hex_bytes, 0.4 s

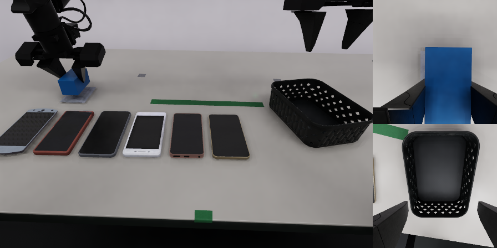R 278 133 449, 3 99 -14, 98 -1 20, 79. L -285 251 539, 1 96 30, 100 0 -3, 40. Camera 302, 0 59 81, 100 -1 0

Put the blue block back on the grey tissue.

8008008008008008000007C67F58AB8038037F937B
